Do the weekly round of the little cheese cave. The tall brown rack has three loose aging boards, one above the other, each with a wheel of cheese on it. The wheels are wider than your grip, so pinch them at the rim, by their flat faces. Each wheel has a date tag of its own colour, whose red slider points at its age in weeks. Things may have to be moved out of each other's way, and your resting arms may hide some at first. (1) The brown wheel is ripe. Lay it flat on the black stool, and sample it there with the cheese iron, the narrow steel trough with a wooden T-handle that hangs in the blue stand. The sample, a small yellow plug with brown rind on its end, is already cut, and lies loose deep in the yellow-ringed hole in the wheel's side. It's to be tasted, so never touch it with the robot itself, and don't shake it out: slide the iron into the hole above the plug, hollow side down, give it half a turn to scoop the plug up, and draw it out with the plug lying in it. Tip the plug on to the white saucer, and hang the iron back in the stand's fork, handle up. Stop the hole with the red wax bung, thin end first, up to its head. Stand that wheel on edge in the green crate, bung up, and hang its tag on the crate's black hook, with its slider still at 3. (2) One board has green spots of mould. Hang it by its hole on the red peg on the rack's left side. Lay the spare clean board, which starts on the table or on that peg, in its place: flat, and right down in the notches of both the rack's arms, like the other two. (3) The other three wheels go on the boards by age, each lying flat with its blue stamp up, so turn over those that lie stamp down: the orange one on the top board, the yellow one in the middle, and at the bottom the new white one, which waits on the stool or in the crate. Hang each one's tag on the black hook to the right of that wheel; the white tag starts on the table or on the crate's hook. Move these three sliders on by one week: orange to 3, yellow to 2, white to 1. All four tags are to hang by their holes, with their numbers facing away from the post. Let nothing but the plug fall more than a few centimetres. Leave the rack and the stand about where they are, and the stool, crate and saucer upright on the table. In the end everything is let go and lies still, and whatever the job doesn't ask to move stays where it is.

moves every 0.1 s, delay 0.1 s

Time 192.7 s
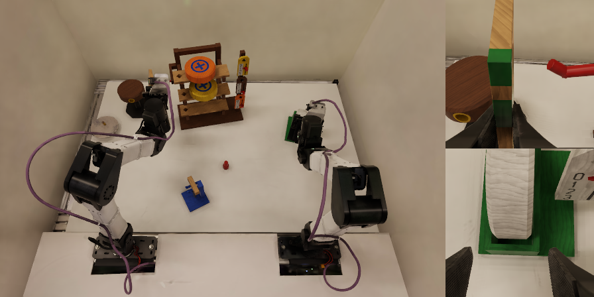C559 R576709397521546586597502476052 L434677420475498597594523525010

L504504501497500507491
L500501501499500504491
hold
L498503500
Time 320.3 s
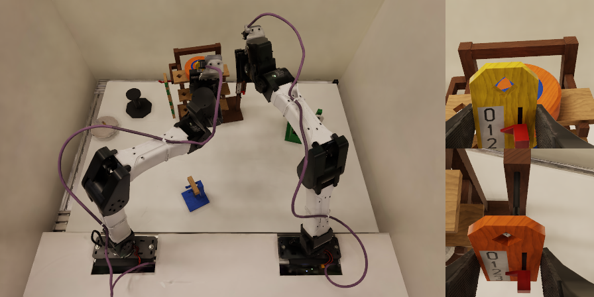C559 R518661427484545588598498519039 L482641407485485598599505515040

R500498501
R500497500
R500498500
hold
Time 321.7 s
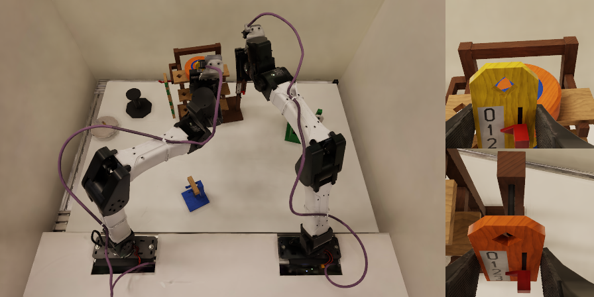C559 R518661430484544588598499518039 L482641407485485598599505515040

R497506509
R497504507
R497505507
R496505507
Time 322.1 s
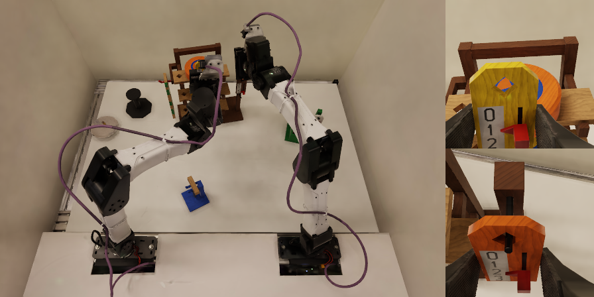C559 R518662433485544589598499518039 L482641407485485598599505515040

R497505506
R497505504
R498505501
R499505500
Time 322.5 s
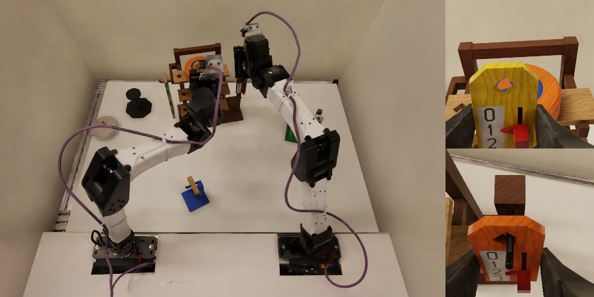C559 R517662434485543589598499518039 L482641407485485598599505515040

R499505500
R499505500
R499505499
R499505499
R499503499
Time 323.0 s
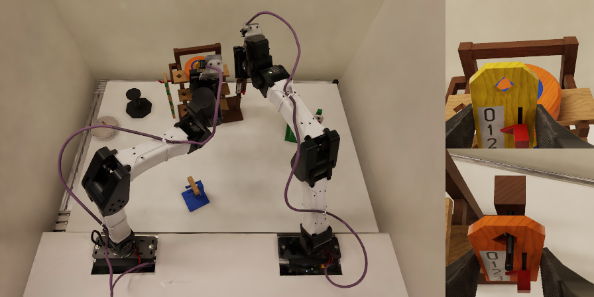C559 R517663434484543589598499518039 L482641407485485598599505515040

R500503499
R500503499
R500502499
R500502499
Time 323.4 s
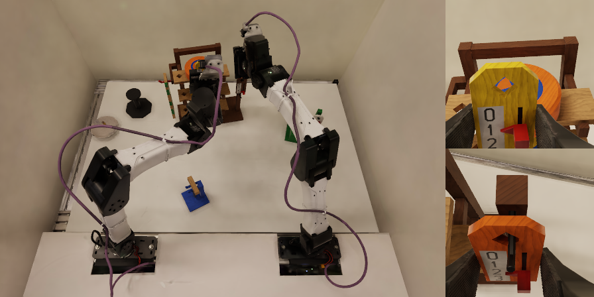C559 R517663435484544588598499518039 L482641407485485598599505515040

R500502499
R500502499
hold
R500502499
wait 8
R501501499500501499518
R501501499500501499518
R501501500500501499515
R502499502
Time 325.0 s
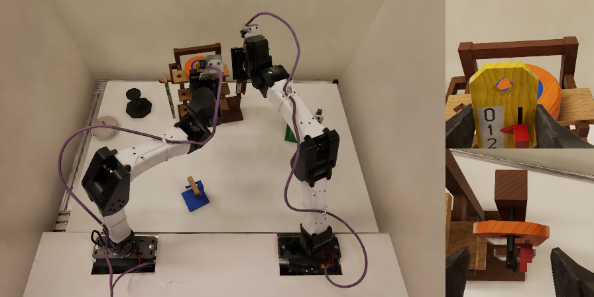C559 R517664434484545588598499519056 L482641407485485598599505515040

R501498502
R501497502
R501497502
R501497502
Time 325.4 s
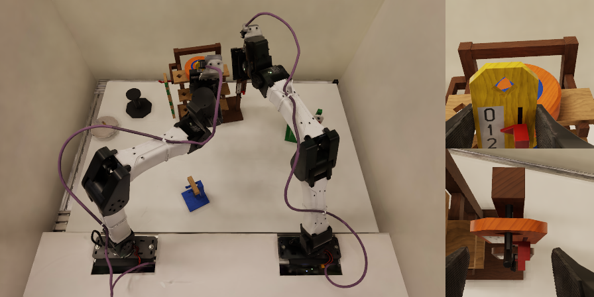C559 R518664434485545588598498518056 L482641407485485598599505515040

R500498502
R499498501
R499498501
R499498501
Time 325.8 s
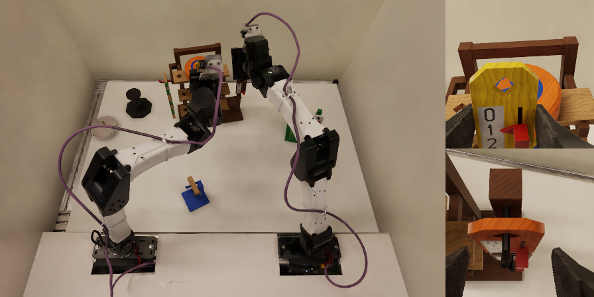C559 R518664434485545588598498517056 L482641407485485598599505515040

hold
hold
hold
hold
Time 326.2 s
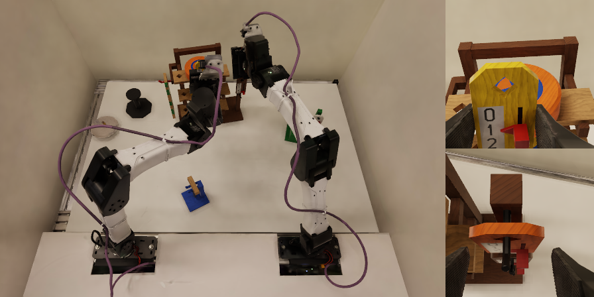C559 R518663435485544589598498517056 L482641407485485598599505515040

hold
R501499494
R502496488
R504492481499499500500
R506479475
R507467470506498503476
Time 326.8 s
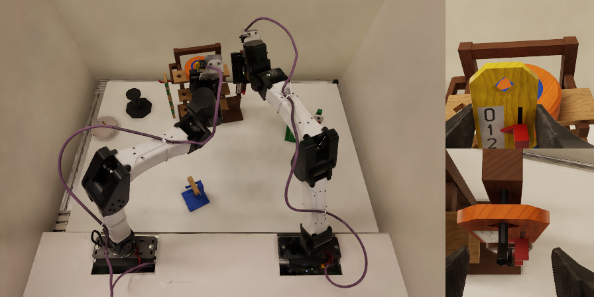C559 R518669433486548586598497517056 L482641407485485598599505515040

R507464467510498504476
R506472470514498506483
R503479477518498507500
R501486484522498508500
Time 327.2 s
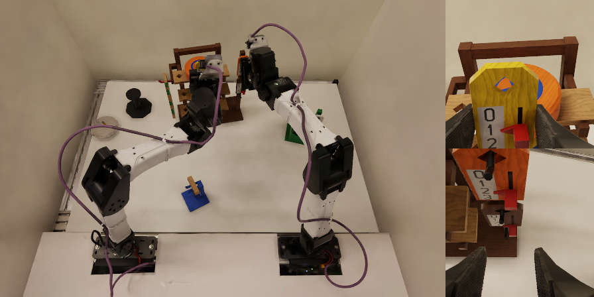C559 R522666423485545588598498518032 L482641407485485598599505515040

R499488488524498508500
R497480495521498507500
R495473502522499508500
R494469507522499509500
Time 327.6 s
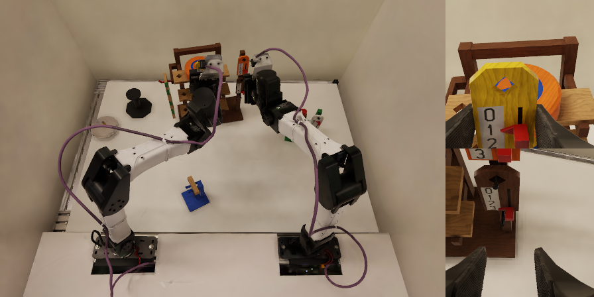C559 R524673419483533593598498518032 L482641407485485598599505515040

R496474504518499507500
R496476505513499505500
R495473507510500504500
R495477508508500503500
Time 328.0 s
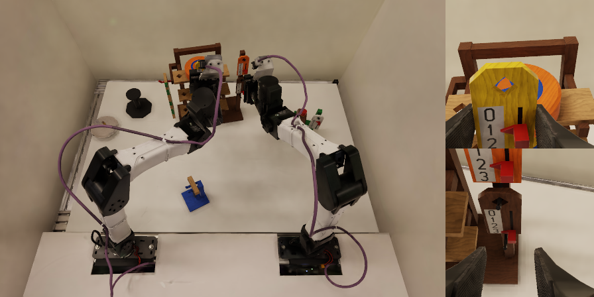C559 R523671421482521596598500518032 L482641407485485598599505515040

R495483509505500502500
R495486511504500502500
R494487512503500502500
R495487510503500501500
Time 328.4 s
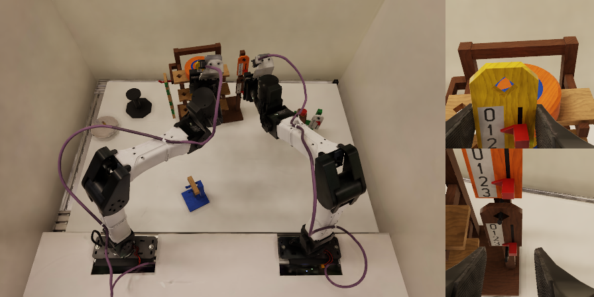C559 R523669422482518597598500518032 L482641407485485598599505515040

R496486507503500502500
R498485505503500502500
R498486504503500502500
R498486504503500501500
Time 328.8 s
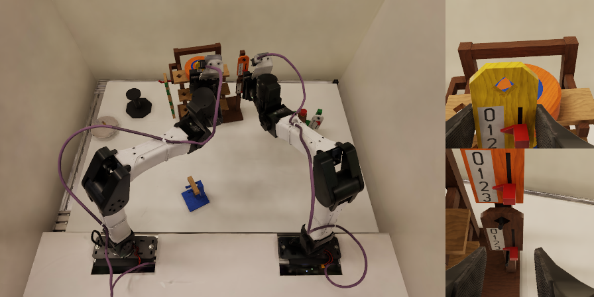C559 R522670423482518597598500518032 L482641407485485598599505515040

R497486504503500501500
R498487504503500501500
R499493502
hold
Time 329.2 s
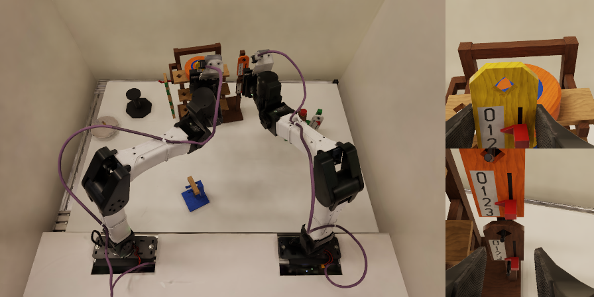C559 R522666424482514597598501518032 L482641407485485598599505515040

R500502500
R499502500
hold
hold
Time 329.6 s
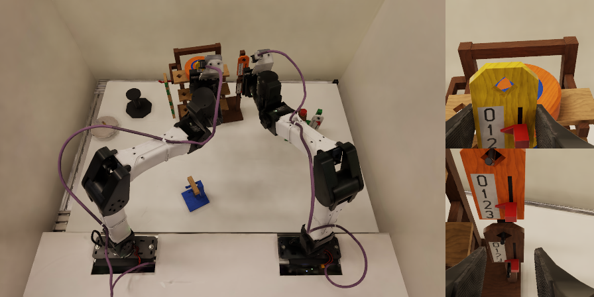C559 R522666425482514597598501518032 L482641407485485598599505515040

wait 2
R498500507
R496501513
R496501513
R497502512
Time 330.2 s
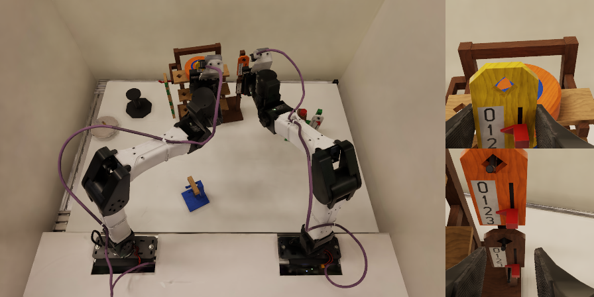C559 R521666427482514597598500518032 L482641407485485598599505515040

R499501510
R499498511501500501500
R499499510
R498501509
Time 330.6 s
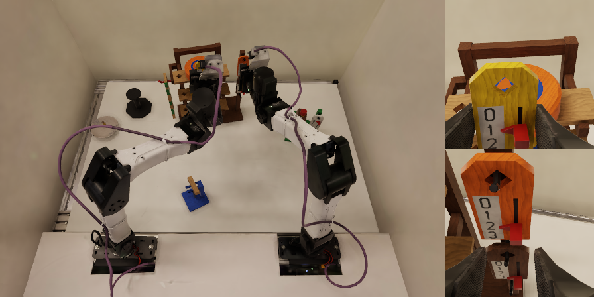C559 R520667430482514597598500518032 L482641407485485598599505515040

R499500509
R499498510
R500498507
R501499505
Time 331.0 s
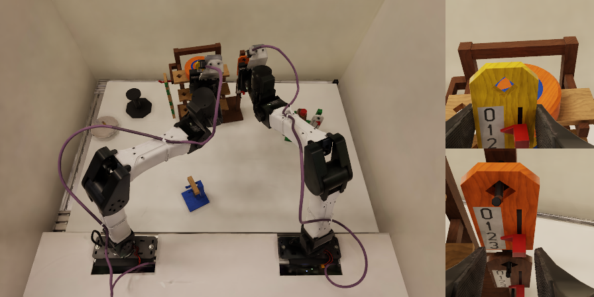C559 R519667432482514597598501518032 L482641407485485598599505515040

R502500502
R502500501
R502500501
R502500501
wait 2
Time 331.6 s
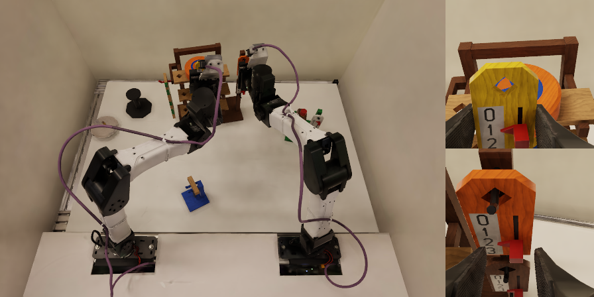C559 R519667433483513598598501517032 L482641407485485598599505515040

hold
hold
hold
R499501500500500500468
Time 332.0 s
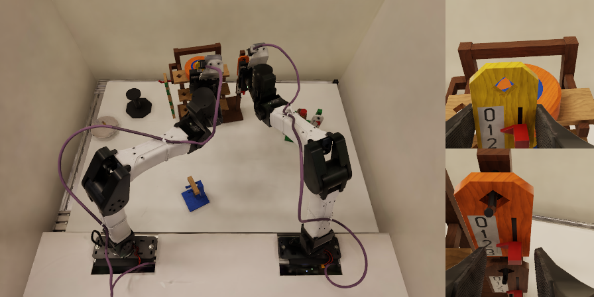C559 R519667433482513597598501518032 L482641407485485598599505515040

R500501500500501500468
R500501500500501500480
R500501500500501500493
R500501500500501500493
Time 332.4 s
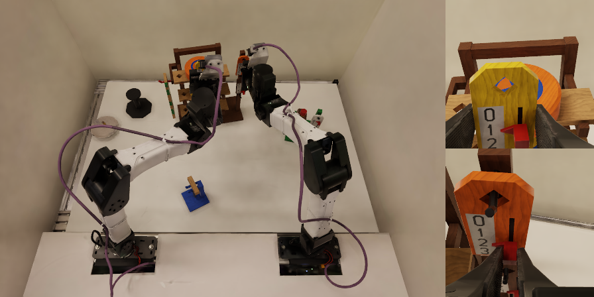C559 R519667433482513597598501518008 L482641407485485598599505515040

R501501500500501500493
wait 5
R501502501
R501504501499501500493
R501506501
R501507500
R500509500498500499493
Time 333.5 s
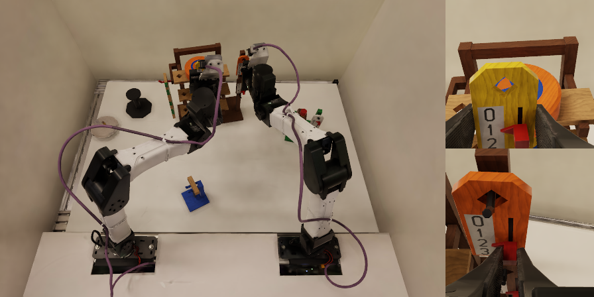C559 R520667434482513598598501518008 L482641407485485598599505515040

R500511500
R500512499497500499493
R500513499497500499493
R500512499497500499493
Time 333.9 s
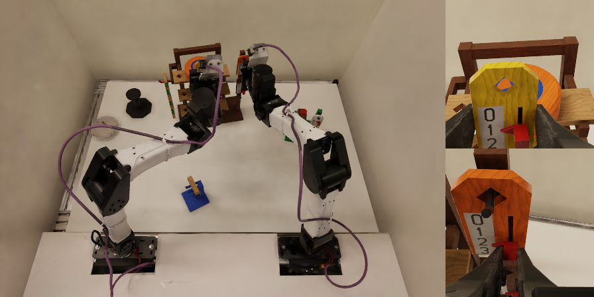C559 R520667434483513598598501517008 L482641407485485598599505515040

R501512499497500499493
R501512499497500499493
R500511498497500499493
R500511498497500499493
R500511498497500499493
R501510499497500499493
R501510498497500499493
R500509498
R500508498
R500508498
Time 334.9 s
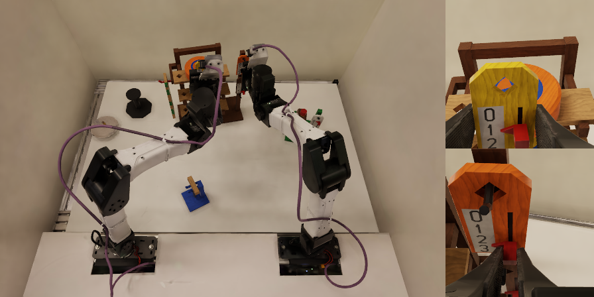C559 R520668434483514598599501517008 L482641407485485598599505515040

R501507498
R501506499
R501503499
hold
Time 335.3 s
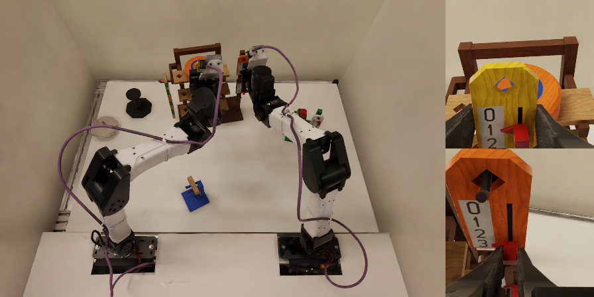C559 R520671434483516597599500517008 L482641407485485598599505515040

hold
hold
hold
R499498500
R499498500
R499498500
R500498500
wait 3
R500498500501500500523
R500498500501500500523
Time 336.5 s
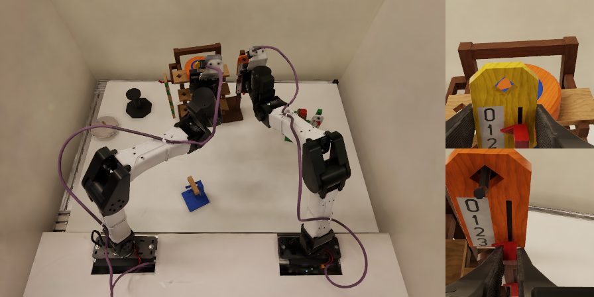C559 R520671433483516597599500517009 L482641407485485598599505515040

R500498500501500500521
R499496501
R500496501
R500496501
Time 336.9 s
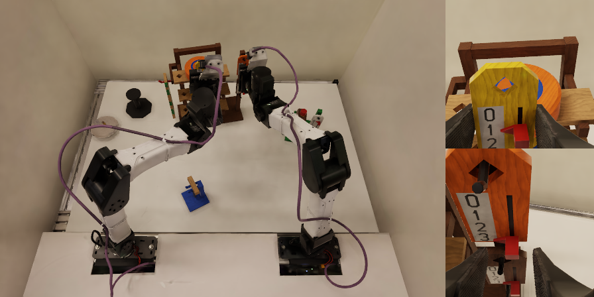C559 R520672433483517597599500517030 L482641407485485598599505515040

R500496501
R500495498
R501495495
R502495495501499500500
R502493495
R501487497
R500485497503499501500
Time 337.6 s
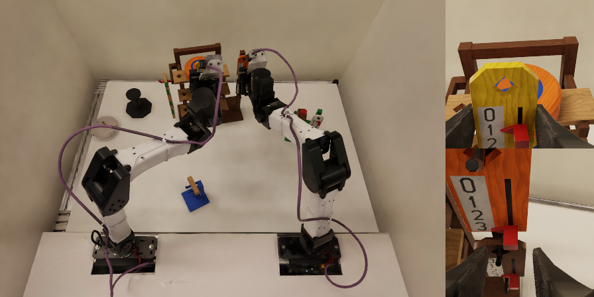C559 R520674433483519597599500517030 L482641407485485598599505515040

R500485497503499501500
R500485497503499501500
R500485497503499501500
R500486497
R500490498
R499495499
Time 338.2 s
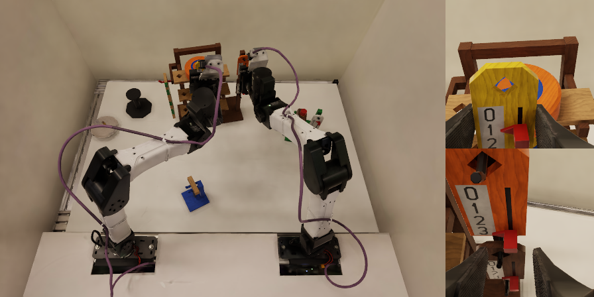C559 R520671432483517597599500517030 L482641407485485598599505515040

hold
R498504500
R499503501
R499503501
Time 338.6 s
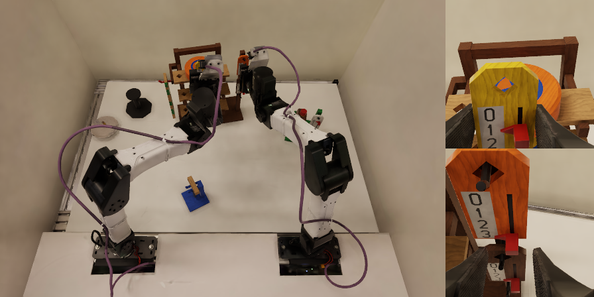C559 R520670432483516597598500518030 L482641407485485598599505515040

R500502501
R500502501
R500502501
R499502501
R500502501
R500502501
R500502501
R499502500
R500502501
R500502501
R501502501
R499502500
R501501494
R503500487
R509502479499500500523
R514496472500501500523
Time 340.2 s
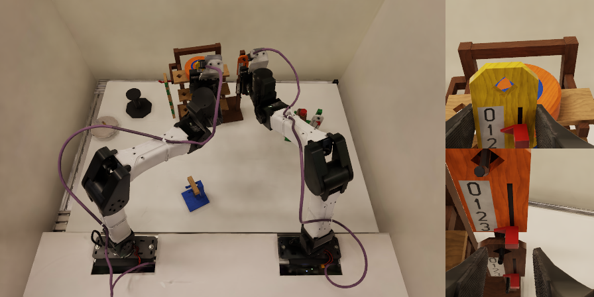C559 R521673431482518597598500518033 L482641407485485598599505515040

R524490471503503502516
R532488473505505502500
R532492480505506503500
R536499484504508502500
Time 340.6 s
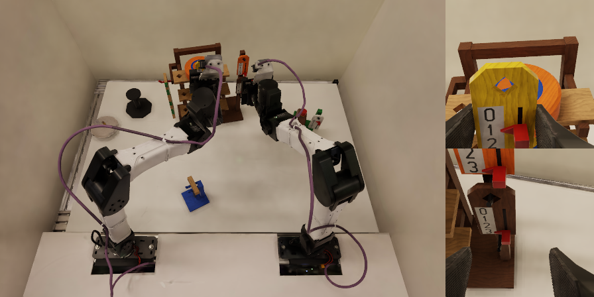C559 R526676421483520596599499517053 L482641407485485598599505515040

R538503485504509502500
R541506483504510502500
R544504482504510502500
R544501483505510502500
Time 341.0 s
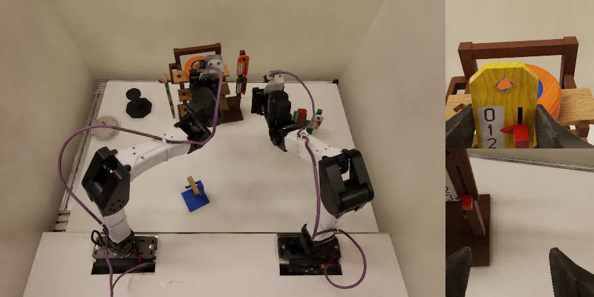C559 R538683415491521597599499510053 L482641407485485598599505515040

R544501483506510503500
R530496488506508502500
R530498488505508502500
R531499488505508502500
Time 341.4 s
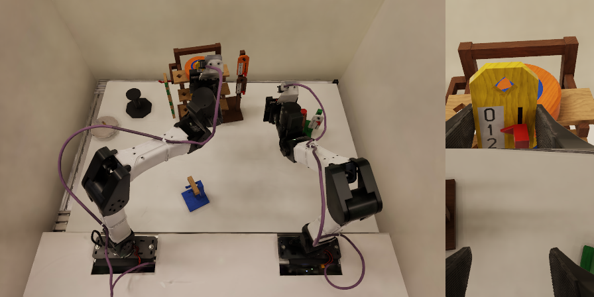C559 R548687410497520598600499503053 L482641407485485598599505515040

R540505483504509502500
R545508482504510502500
R543507482505509502500
R539506482505508502500
